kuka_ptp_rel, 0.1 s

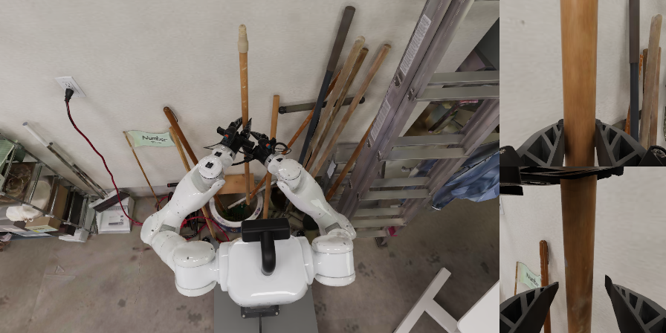R joints -64 -67 60 -124 45 47 -18, 498 27 1095, 81 58 -14, 58 -81 0, 49. L joints 52 -52 -58 -127 -66 37 28, 507 25 1194, 85 -53 0, -53 -85 -1, 20. Camera -143 42 2003, 49 -2 -87, -6 -100 -1

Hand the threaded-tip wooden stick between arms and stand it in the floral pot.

R: PTP_REL {A1 0.06, A2 -0.04, A3 0.01, A4 0.03, A5 -0.01, A6 0.03, A7 0.00}
R: GRIP(50.1)
L: PTP_REL {A1 0.06, A2 0.08, A3 0.00, A4 -0.03, A5 0.02, A6 -0.06, A7 -0.04}
L: GRIP(0.0)
